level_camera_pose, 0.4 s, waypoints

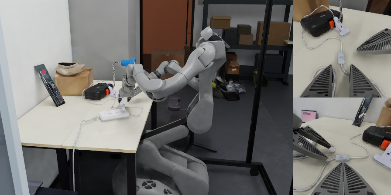R -117 747 2073, -77 57 -27, -33 0 94, 0. L -161 750 1988, -22 74 64, 95 0 33, 53. Camera 803, 0 34 94, 100 0 0
R471687768423557473467500594000 L460687747478574564595500533053

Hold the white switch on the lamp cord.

L459686747478573564594500533054
